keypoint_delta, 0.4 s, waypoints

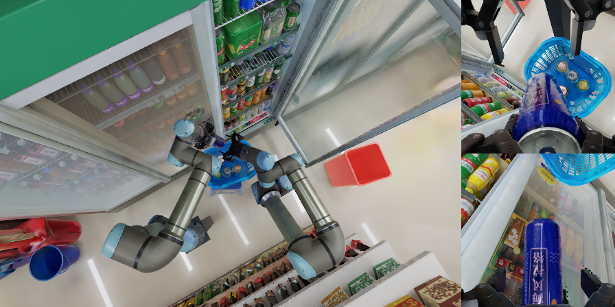R -35 1188 302, -63 66 42, -38 21 -90, 87. L -112 1187 333, 26 96 13, -47 24 -85, 65. Camera 2397, 0 98 21, 100 0 0

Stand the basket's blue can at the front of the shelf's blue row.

R501501499501498505498500497 L520485490519490535481510465
